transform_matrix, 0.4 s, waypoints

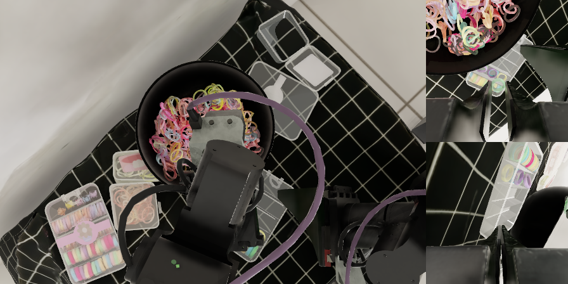R 109 -37 16, 57 58 -58, 38 45 81, 0. L 142 25 77, 14 -46 -88, -66 -70 26, 17. Camera 138 68 792, 13 -11 -99, -68 -73 -1
right matrix: -0.733 0.377 0.567 0.109 0.680 0.447 0.581 -0.037 -0.034 0.811 -0.584 0.016; gripper: 0.000
left matrix: 0.738 -0.660 0.140 0.142 -0.543 -0.704 -0.457 0.025 0.400 0.261 -0.879 0.077; gripper: 0.017

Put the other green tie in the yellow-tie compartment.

right matrix: -0.743 0.381 0.550 0.106 0.669 0.462 0.583 -0.038 -0.032 0.801 -0.598 0.011
left matrix: 0.397 -0.911 0.106 0.123 -0.683 -0.371 -0.629 0.013 0.613 0.177 -0.770 0.081; gripper: 0.011
